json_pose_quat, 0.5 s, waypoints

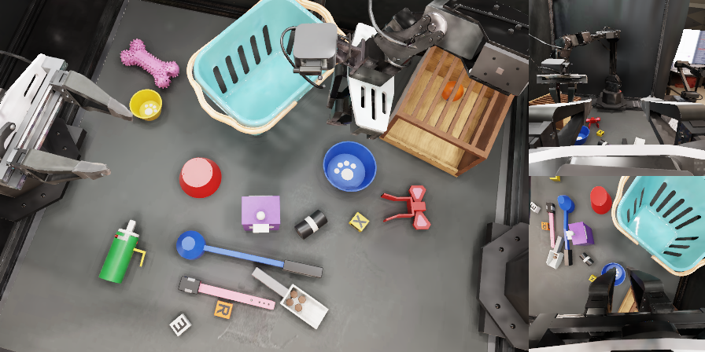R 157 -62 176, -10 35 -93, 99 16 -5, 28. L -2 173 307, -2 -100 1, -100 2 8, 70. Camera -115 -29 700, 28 8 -96, 24 -97 -1
{"right": {"position": [0.157, -0.062, 0.176], "rotation": [0.156, -0.641, -0.745, -0.100], "gripper": 0.028}, "left": {"position": [-0.002, 0.173, 0.307], "rotation": [0.528, 0.511, -0.483, 0.477], "gripper": 0.070}}

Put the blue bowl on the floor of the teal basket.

{"right": {"position": [0.190, -0.115, 0.076], "rotation": [0.193, -0.614, -0.765, 0.030]}}
